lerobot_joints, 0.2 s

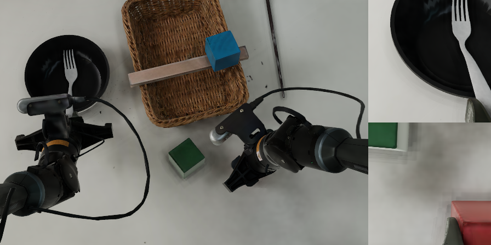R joints 35 102 -42 -7 22 7, 253 -141 38, 16 10 -98, 53 -85 0, 49. L joints -29 110 -37 -44 -30 19, 377 183 64, 72 -2 -70, -2 -100 0, 16. Camera 38 20 913, 33 -5 -94, -15 -99 0
{"right_j1.pos": 35.0, "right_j2.pos": 102.5, "right_j3.pos": -41.5, "right_j4.pos": -6.7, "right_j5.pos": 21.6, "right_j6.pos": 6.8, "right_grip.pos": 48, "left_j1.pos": -28.9, "left_j2.pos": 110.0, "left_j3.pos": -36.9, "left_j4.pos": -43.8, "left_j5.pos": -29.8, "left_j6.pos": 19.3, "left_grip.pos": 16}

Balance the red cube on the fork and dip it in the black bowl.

{"right_j1.pos": 34.6, "right_j2.pos": 102.4, "right_j3.pos": -41.0, "right_j4.pos": -6.4, "right_j5.pos": 22.1, "right_j6.pos": 6.7, "right_grip.pos": 39, "left_j1.pos": -28.7, "left_j2.pos": 109.6, "left_j3.pos": -37.1, "left_j4.pos": -44.3, "left_j5.pos": -29.3, "left_j6.pos": 20.0, "left_grip.pos": 0}
